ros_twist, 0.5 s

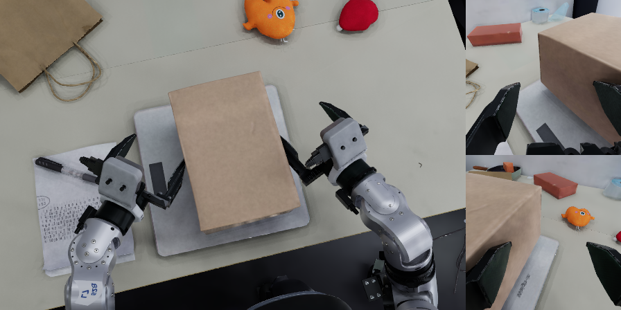R 328 -121 143, 89 36 -29, 38 -93 0, 80. L 336 103 144, 74 -61 -28, -63 -77 1, 81. Camera 141 34 822, 24 -6 -97, -24 -97 0

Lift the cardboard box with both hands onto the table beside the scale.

right_twist: {linear: {x: -0.003, y: -0.129, z: 0.001}, angular: {x: 0.00, y: 0.00, z: 0.00}}
right_gripper: {position: 0.082}
left_twist: {linear: {x: 0.000, y: -0.125, z: 0.003}, angular: {x: 0.00, y: -0.01, z: -0.01}}
left_gripper: {position: 0.082}
